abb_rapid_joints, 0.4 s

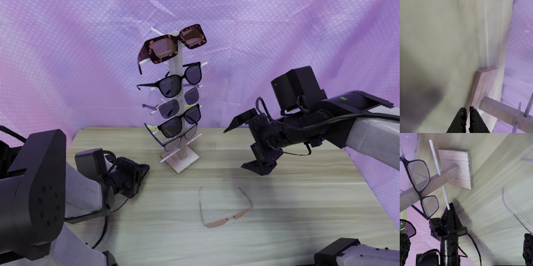R joints 21 69 56 -44 -23 81, 263 -60 187, 34 54 -77, -70 -41 -59, 94. L joints 12 93 16 35 38 -68, 317 189 34, 70 -49 -52, 49 -19 85, 6. Camera -50 71 587, 67 -8 -74, -7 -100 4
T_ROB_R: MoveAbsJ [20.7,69.3,56.3,-43.6,-22.5,81.1], vmax, fine, tool0;
T_ROB_R: g_MoveTo 93.6;
T_ROB_L: MoveAbsJ [12.1,92.9,16.1,35.0,37.8,-67.6], vmax, fine, tool0;
T_ROB_L: g_MoveTo 5.8;

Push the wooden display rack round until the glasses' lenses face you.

T_ROB_R: g_MoveTo 94.0;
T_ROB_L: MoveAbsJ [7.9,103.2,24.8,30.0,42.6,-61.4], vmax, fine, tool0;
T_ROB_L: g_MoveTo 5.9;
